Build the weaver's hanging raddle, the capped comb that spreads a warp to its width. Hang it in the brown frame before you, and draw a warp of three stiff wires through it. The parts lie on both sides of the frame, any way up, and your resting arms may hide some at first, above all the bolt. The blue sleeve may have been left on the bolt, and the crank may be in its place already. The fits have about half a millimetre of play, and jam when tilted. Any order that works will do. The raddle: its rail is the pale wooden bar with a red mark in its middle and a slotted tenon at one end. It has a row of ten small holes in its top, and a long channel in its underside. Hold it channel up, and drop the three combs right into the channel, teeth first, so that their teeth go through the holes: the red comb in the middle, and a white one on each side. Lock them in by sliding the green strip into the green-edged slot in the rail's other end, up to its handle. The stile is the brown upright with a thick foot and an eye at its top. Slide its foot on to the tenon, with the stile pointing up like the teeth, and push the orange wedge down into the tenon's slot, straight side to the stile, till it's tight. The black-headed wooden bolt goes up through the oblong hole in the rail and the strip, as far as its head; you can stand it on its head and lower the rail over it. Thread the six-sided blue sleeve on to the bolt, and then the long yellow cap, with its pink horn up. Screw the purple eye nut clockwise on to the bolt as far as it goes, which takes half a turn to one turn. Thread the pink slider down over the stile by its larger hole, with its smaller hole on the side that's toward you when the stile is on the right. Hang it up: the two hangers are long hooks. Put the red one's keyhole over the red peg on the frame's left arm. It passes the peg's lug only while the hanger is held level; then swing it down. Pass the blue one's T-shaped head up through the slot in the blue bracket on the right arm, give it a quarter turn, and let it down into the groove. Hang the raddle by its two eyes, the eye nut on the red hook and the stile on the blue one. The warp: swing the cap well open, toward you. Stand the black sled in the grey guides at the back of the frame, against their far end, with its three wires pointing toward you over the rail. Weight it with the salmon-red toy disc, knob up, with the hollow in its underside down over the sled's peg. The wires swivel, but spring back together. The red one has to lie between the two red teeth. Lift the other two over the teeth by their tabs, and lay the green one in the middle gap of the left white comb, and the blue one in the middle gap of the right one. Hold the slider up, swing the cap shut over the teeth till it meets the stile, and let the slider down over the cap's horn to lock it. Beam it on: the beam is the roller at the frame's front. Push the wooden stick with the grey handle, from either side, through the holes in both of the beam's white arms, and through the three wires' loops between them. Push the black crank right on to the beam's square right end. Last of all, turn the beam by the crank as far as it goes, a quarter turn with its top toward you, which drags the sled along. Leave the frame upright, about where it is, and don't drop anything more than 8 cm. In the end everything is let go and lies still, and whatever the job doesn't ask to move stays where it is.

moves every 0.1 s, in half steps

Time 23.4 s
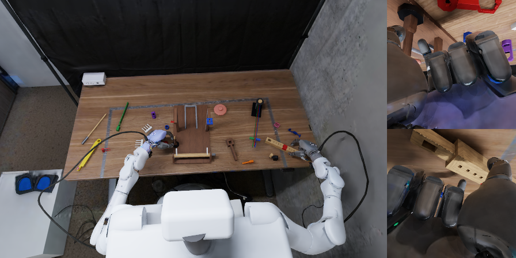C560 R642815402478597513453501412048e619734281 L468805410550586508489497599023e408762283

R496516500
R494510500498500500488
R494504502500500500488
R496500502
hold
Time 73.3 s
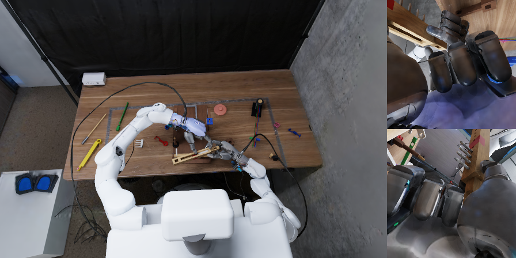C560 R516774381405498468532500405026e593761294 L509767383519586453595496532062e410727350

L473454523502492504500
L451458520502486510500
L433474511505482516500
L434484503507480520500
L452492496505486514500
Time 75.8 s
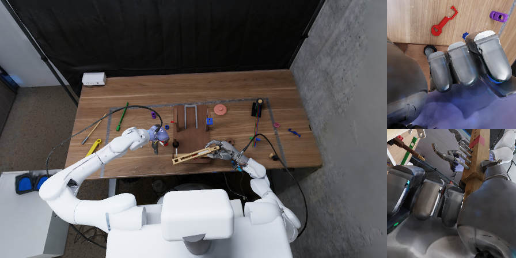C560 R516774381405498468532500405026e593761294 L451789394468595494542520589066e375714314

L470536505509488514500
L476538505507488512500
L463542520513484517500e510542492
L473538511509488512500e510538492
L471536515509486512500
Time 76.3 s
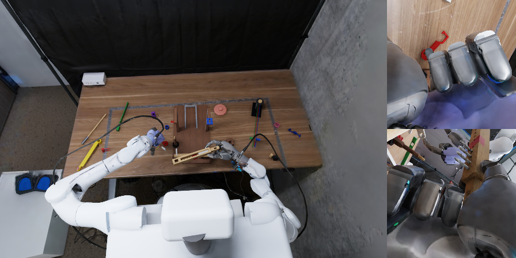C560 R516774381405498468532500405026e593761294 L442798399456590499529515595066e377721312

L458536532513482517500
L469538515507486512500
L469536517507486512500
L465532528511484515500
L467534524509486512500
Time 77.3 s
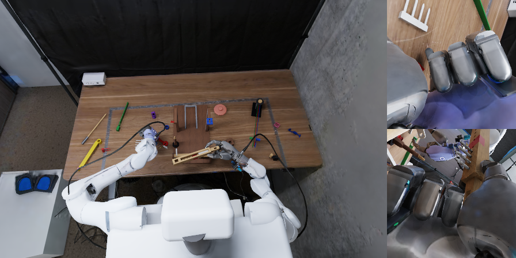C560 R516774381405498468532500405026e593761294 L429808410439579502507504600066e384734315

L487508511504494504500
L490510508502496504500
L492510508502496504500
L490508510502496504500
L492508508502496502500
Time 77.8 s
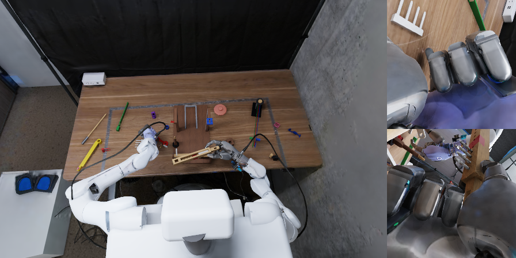C560 R516774381405498468532500405026e593761294 L426810413436577501504501600066e386736316

L492504506
hold
hold
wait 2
L490512500
L480522499
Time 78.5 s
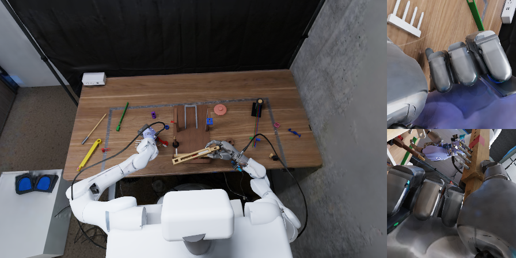C560 R516774381405498468532500405026e593761294 L426811414436577502503500600066e386736316

L480520497
L482516497500498502500
L484516499
L484518497
L484514497
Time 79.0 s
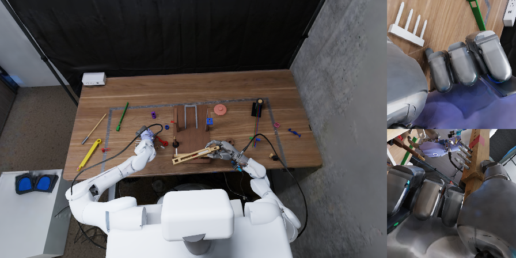C560 R516774381405498468532500405026e593761294 L422815414436577502503500600066e386737315

L484510497
L486512497
L488510497
L494508498500498502490
L498508496498498502490
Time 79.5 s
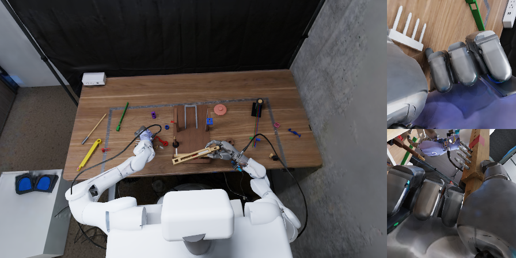C560 R516774381405498468532500405026e593761294 L420816415436577502503499600063e386737314

L500508496
L500506494
L500506494
L500506494
L500506494
L500506494
L500506494
L500506494
L500506494
L500504496
L500504496
L500504496
L500504496
L500504496500500500460
L500504496500500500460
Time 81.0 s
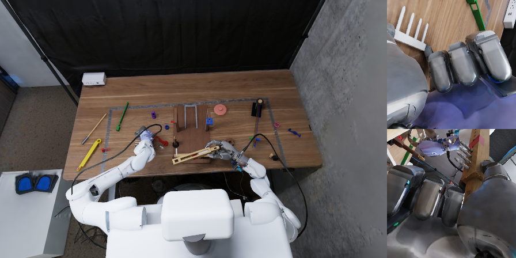C560 R516774381405498468532500405026e593761294 L420817414435576501502500600049e386737315

L500502498500500500460
L500502498500500500460
L500502498500500500460
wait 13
L500488498
L500472498
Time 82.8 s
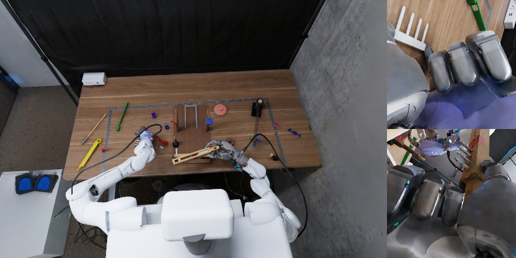C560 R516774381405498468532500405026e593761294 L420817413435576500502501600049e386737315

L498460502
L497448514
L499454520506500500490
L499470520506500500490
L499482516506500500490
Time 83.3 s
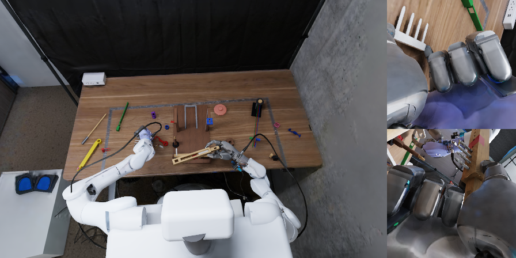C560 R516774381405498468532500405026e593761294 L420812412435576499502503600049e384734315

L499482516506500500490
L499482516506500500490
L499482516506500498490
L499482516506500498490
L499482516506500500490
L497482516506500500490
L499482516506500500490
L499482516506500500490
L499482516506500500490
L499482516506500498490
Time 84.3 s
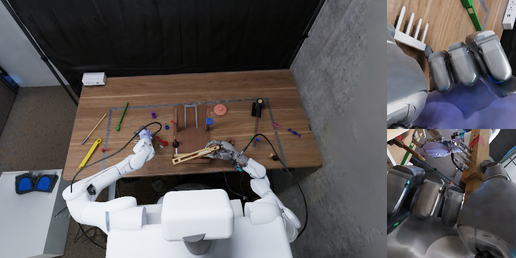C560 R516774381405498468532500405026e593761294 L420812412435576499502503600049e384734315

L499484516506500498490
L499486512
L498488510
L498488510
L514476493494510494490
L531464477487520485490
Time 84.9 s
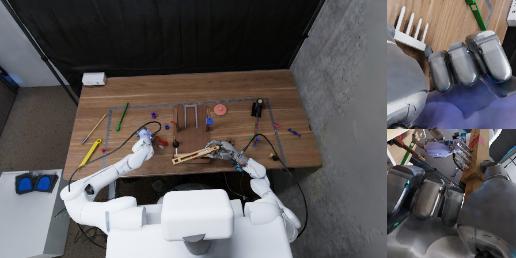C560 R516774381405498468532500405026e593761294 L422811410438579498506507600049e382731314

L539442482487526481490
L541432488489526481490
L540428492489526479490
L543428490489524477490
L538428492489522477490
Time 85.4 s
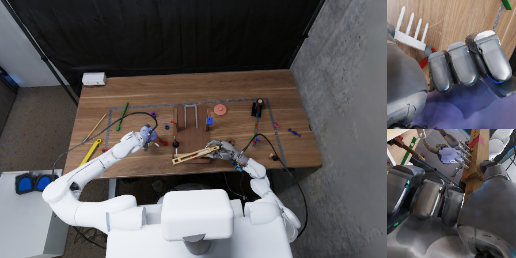C560 R516774381405498468532500405026e593761294 L434798402455589497531519593049e375717312

L538430492487520477490
L536432494487518477490e496482504
L534432496487518477490e500492508
L536436492485516475490
L534438492485514475490
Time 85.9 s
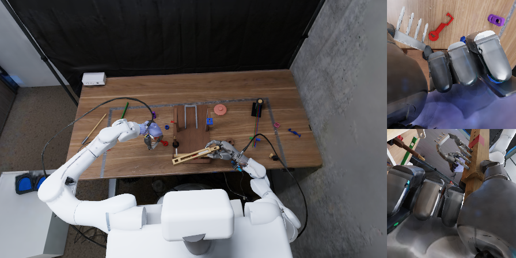C560 R516774381405498468532500405026e593761294 L446783396475596487551524583049e375713314

L534442492485514473490
L537444490485514473490
L537448490485514473490
L539450488485514473490e517522527
L541456484483512473490e519526527
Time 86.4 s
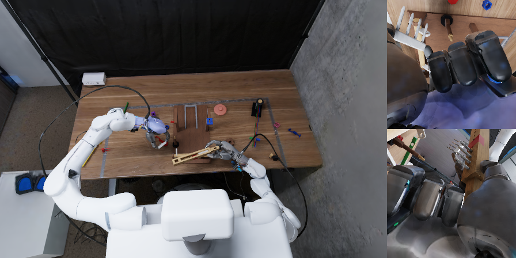C560 R516774381405498468532500405026e593761294 L457769390497596474568521570049e378715320

L541456486483512473490
L539462484485512473490
L541466482485512473490
L543472478483514473490
L545474480483516473490
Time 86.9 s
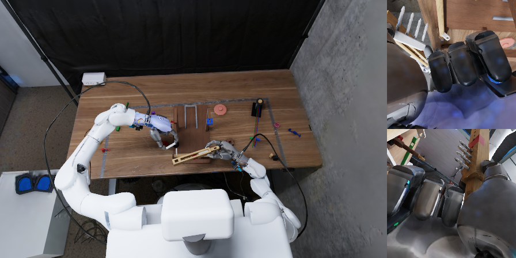C560 R516774381405498468532500405026e593761294 L468760385515590460579513559049e382720327

L545482478483516473490
L547486476483516473490
L543494476483516477490
L539500480485514481490e531510532
L531504485489510485490e525502527
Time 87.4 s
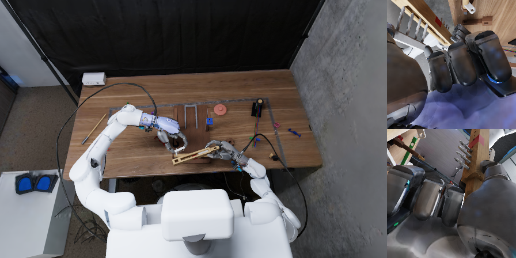C560 R516774381405498468532500405026e593761294 L480756378528577443589500545049e392726335

L523508487490510492490
L521510487492510494490
L516508491494508496490
L512506495496504496490
L512504497496504496490e509492514
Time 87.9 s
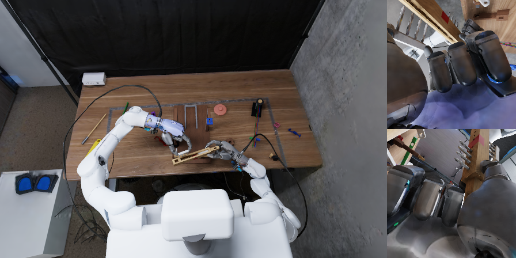C560 R516774381405498468532500405026e593761294 L485758375528572437592498538049e397728339

L512504495496504496490e511490519
L512506495496506496490
L510506494496506496490
L506504498
hold
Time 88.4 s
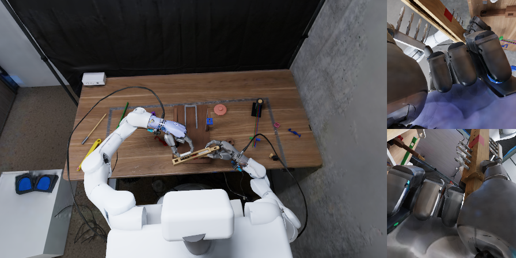C560 R516774381405498468532500405026e593761294 L487759373528569433594496535049e400728342

hold
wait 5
L500508502
L500518502
L498522502
L498522500
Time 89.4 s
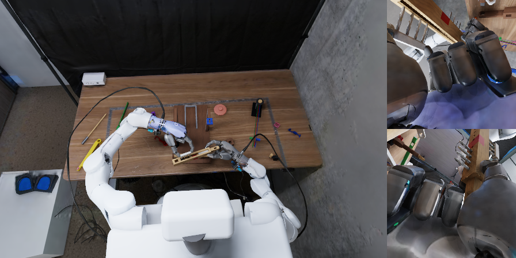C560 R516774381405498468532500405026e593761294 L487761374528570434594496535049e401729343

L498516500
L500516498502502500490e504492508
L500518498e504492510
L498518500
L498512500
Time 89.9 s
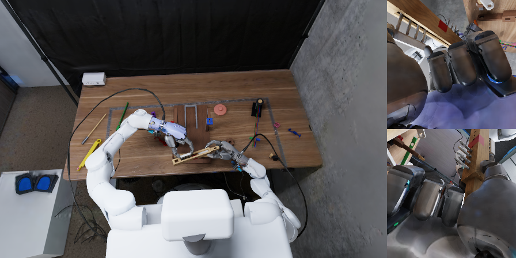C560 R516774381405498468532500405026e593761294 L487765374527570434594495534049e403728344

L500504500
hold
hold
L498502498
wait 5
L500506500
L500510500
L500512500
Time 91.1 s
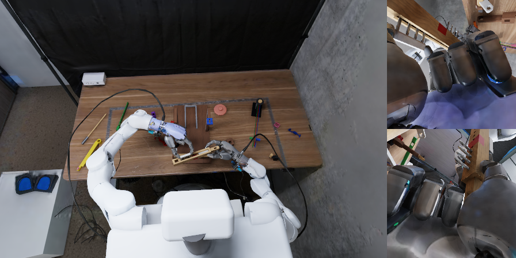C560 R516774381405498468532500405026e593761294 L487766374527570434594495534049e403729344

L500510500
L502510500
L502512500
L500512500
L500512500
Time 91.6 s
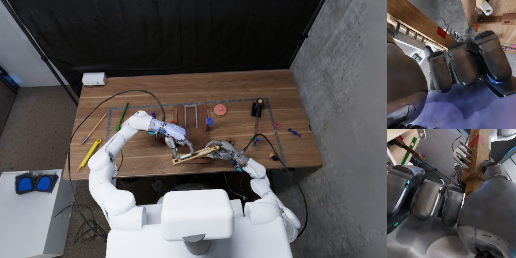C560 R516775381405498468532499405026e593761294 L487768374528570434594495534049e405730345

L500510500
L500506500
hold
hold
L500500500502500500514
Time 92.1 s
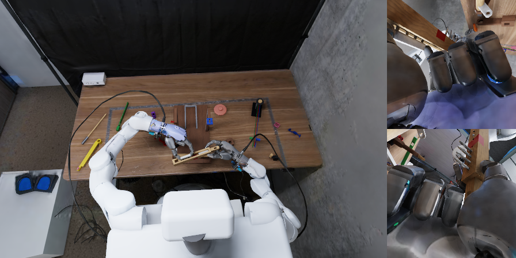C560 R516774381405498468532499405026e593761294 L487770374527570434594495534049e405730345

L500500500502500500508
L500498500500500500505
hold
hold
hold
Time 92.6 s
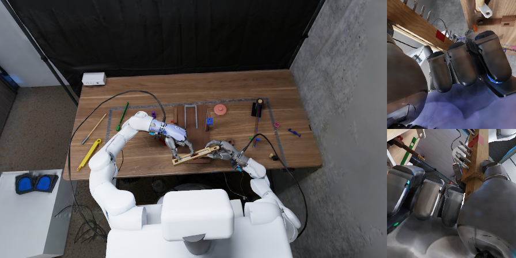C560 R516774381405498468532500405026e593761294 L487770374527571434594495534052e405730345

L498502500500500500511
L498504500500500500511
L498504500500500500506
hold
hold
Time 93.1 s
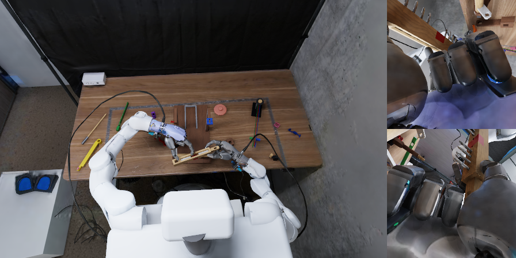C560 R516774381405498468532500405026e593761294 L486770374527571435594495534062e405730344

hold
L498482508
L495462516
L477456525508492500500
L461464524514486499500
L443478521518478495495
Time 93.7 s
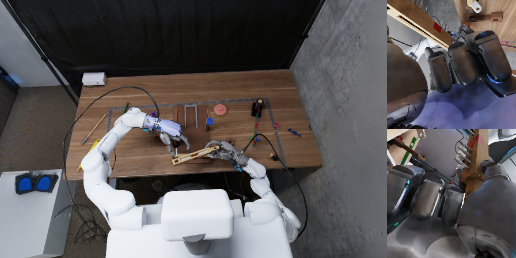C560 R516774381405498468532500405026e593761294 L481763379532574441591493540062e398726342

L435492515522474493495
L454496508514482495500
L456494506512482495500
L442504503516478495500
L438506505514478497500
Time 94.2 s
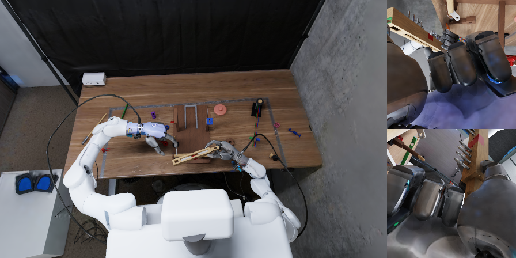C560 R516774381405498468532500405026e593761294 L467765380543579457583485554060e387727328

L442500501512480497491
L436504499510478498491
L428510498510474500500e472506427
L430510499508476500500e477506429
L428510498508476500500
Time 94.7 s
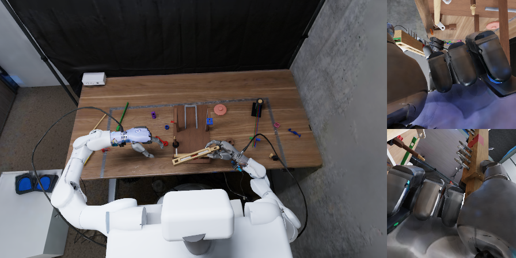C560 R516774381405498468532500405026e593761294 L450769379551582474569479569050e379727310

L426510498508476500500
L452506500504484500500
L452508500502484502492
L438514497502480504492
L426520496502478506500
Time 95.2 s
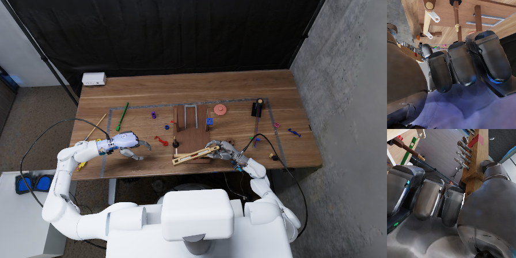C560 R516774381405498468532500405026e593761294 L436773378553583485557478579043e376726298

L450508502504484504500
L450510502502484504500
L440514499500480506500
L426522496500478508495
L450510500502486506495
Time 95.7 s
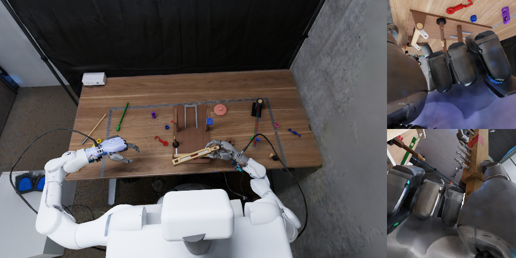C560 R516774381405498468532500405026e593761294 L423777377551586492547481586040e375725289

L452510504500484506495
L442518503500480508500
L430524499498478510500
L452512502500486506500
L452512506500486508500
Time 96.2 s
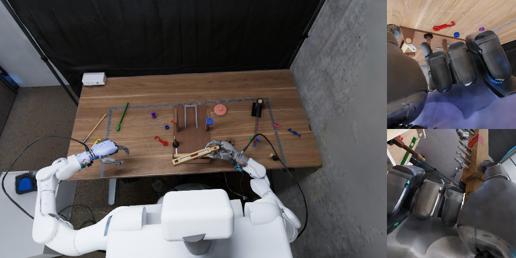C560 R516774381405498468532500405026e593761294 L409782377545589498534485593034e375724282

L442520507498480510500
L430526507497476512500
L458514504500486508500
L459512510498488510494
L445520515495482516494e497488484
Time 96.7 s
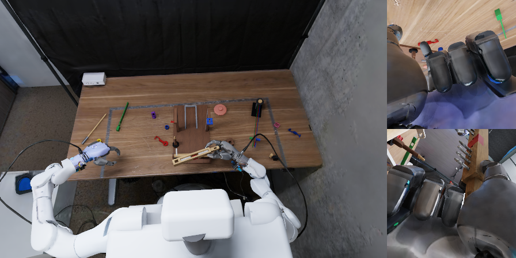C560 R516774381405498468532500405026e593761294 L395788378537593501520490597029e375724277

L439526513495480516500
L443524517497482518500
L441526525497480520500
L453520524497482518500
L456518530497484518500
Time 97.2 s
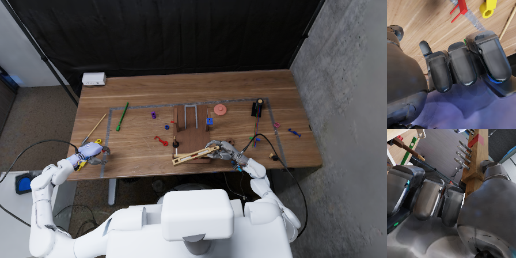C560 R516774381405498468532500405026e593761294 L381796383521598502504497600028e375724273

L454522538495482522500
L464518534497484518500
L474518541497488520500
L472522547497486522500
L476516545497488520500
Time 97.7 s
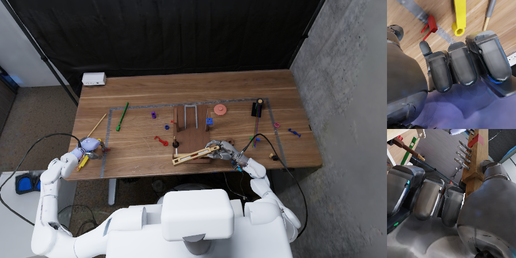C560 R516774381405498468532500405026e593761294 L371802392503600500490500599028e376725275

L486512537499492514500
L490508534499494512500
L495508528500496510500
L495504524500496510500
L495504520500496508500
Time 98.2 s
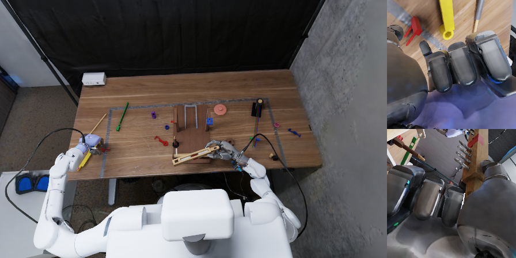C560 R516774381405498468532500405026e593761294 L368805399493600498484500599028e376726279

L497502518500498506500
L497502518500498506500
L495500518500498506500
L497500516500498506500
L497500512
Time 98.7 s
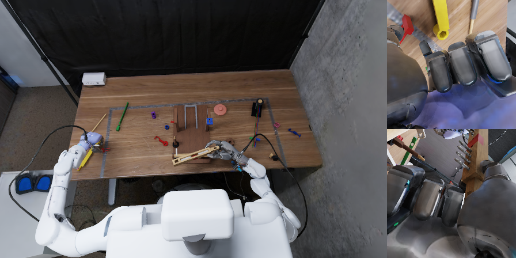C560 R516774381405498468532500405026e593761294 L367806402489599497482500598028e376726281

L500498506
L500496504
L498496504
L498496504
L498496504
L498496504
L498496504
L498498502
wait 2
L498516500500496500500
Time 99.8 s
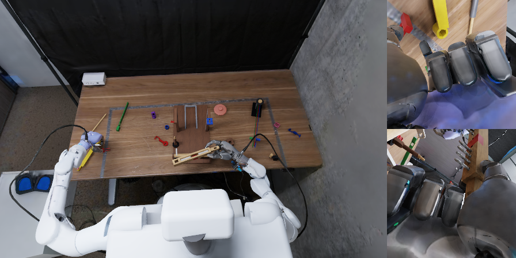C560 R516774381405498468532500405026e593761294 L367806403488599498481500598028e376727282

L496530500500490500500
L500528496500492500500
L504522496500494498500
L502520500500494498500
L502524498
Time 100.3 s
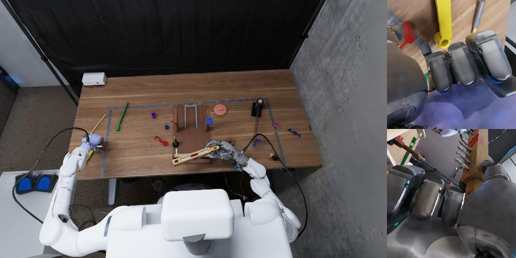C560 R516774381405498468532500405026e593761294 L366812403488599497475500597028e377730281

L500518498500496500500
L498516498500494500500
L502516498
L504516500500496498500
L504510502500498498488
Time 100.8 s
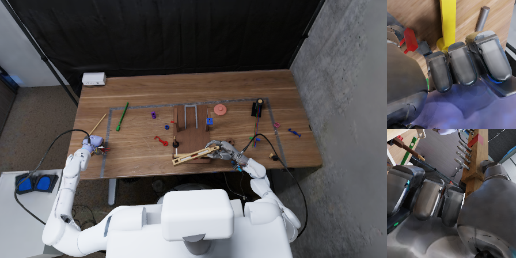C560 R516774381405498468532500405026e593761294 L366816402488599496472500596024e378732281

L506508502500498500488
L506504502
L506502500
hold
hold
hold
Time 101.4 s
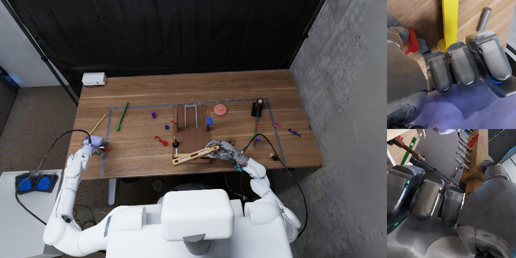C560 R516774381405498468532500405026e593761294 L366817403488599496471500596016e379733282

L502500500500500500484
L502500500500500500484
L502500500500500500495
L502500500500500498495
L502500500500500498495
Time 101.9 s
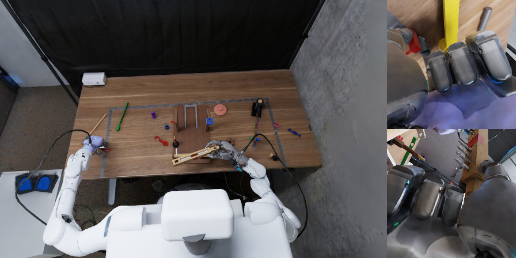C560 R516774381405498468532500405026e593761294 L366817402488599496471500596007e379733282

hold
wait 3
L500484500
L500470500
L498460502
L498458502
